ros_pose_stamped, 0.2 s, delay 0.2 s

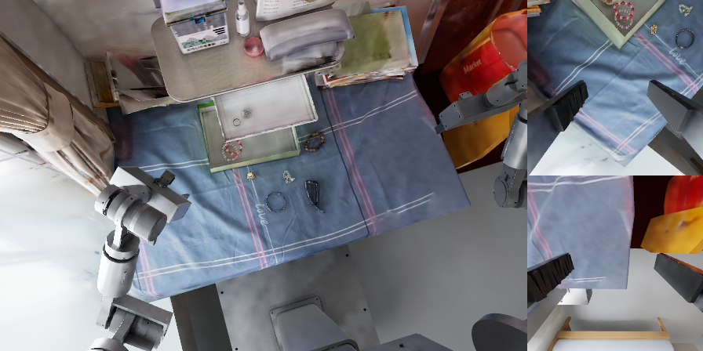R 415 -528 201, 0 -1 -100, 3 -100 1, 96. L 450 240 188, 17 -23 -96, -75 -66 2, 70. Camera 225 65 1198, 19 -6 -98, -27 -96 0
right_pose: {position: {x: 0.4146, y: -0.5277, z: 0.2014}, orientation: {x: 1.000, y: 0.016, z: 0.001, w: 0.006}}
right_gripper: {position: 0.0958}
left_pose: {position: {x: 0.4502, y: 0.2398, z: 0.1880}, orientation: {x: 0.902, y: -0.408, z: 0.125, w: 0.070}}
left_gripper: {position: 0.0700}

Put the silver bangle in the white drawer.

left_pose: {position: {x: 0.4026, y: 0.3018, z: 0.1727}, orientation: {x: 0.906, y: -0.402, z: 0.120, w: 0.056}}
left_gripper: {position: 0.0696}
